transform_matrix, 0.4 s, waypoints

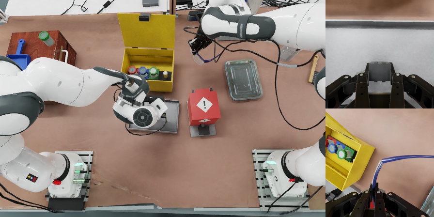R 534 -124 206, -10 25 -96, 34 -90 -27, 8. L 271 94 40, 34 -4 -94, -10 -100 0, 35. Camera -39 5 1038, 32 4 -95, -1 -100 -5
right matrix: 0.934 0.343 -0.098 0.534 0.357 -0.900 0.249 -0.124 -0.003 -0.268 -0.963 0.206; gripper: 0.008
left matrix: 0.934 -0.098 0.344 0.271 -0.091 -0.995 -0.036 0.094 0.346 0.002 -0.938 0.040; gripper: 0.035

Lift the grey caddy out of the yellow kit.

right matrix: 0.934 0.343 -0.099 0.534 0.357 -0.900 0.250 -0.124 -0.003 -0.269 -0.963 0.205; gripper: 0.000
left matrix: 0.934 -0.098 0.342 0.269 -0.090 -0.995 -0.040 0.095 0.344 0.006 -0.939 0.039; gripper: 0.000
